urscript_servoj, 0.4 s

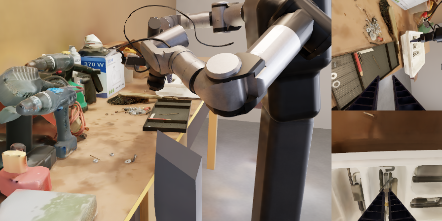R joints -46 -76 36 -59 -84 87 -90, 354 -535 38, 0 -1 -100, -15 -99 1, 8. L joints -50 48 -36 -111 87 56 44, 375 -55 164, 15 -82 -56, -22 -58 79, 25. Camera 289 1148 459, 5 -95 -31, -100 -5 0
servoj([-0.8067, -1.3258, 0.6218, -1.0213, -1.4574, 1.5100, -1.5697]) # right
rq_move(235) # right
servoj([-0.8779, 0.8294, -0.6200, -1.9286, 1.5149, 0.9713, 0.7614]) # left
rq_move(193) # left

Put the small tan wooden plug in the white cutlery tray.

servoj([-0.7967, -1.3144, 0.6256, -1.0157, -1.4543, 1.4952, -1.5716]) # right
rq_move(255) # right
rq_move(192) # left
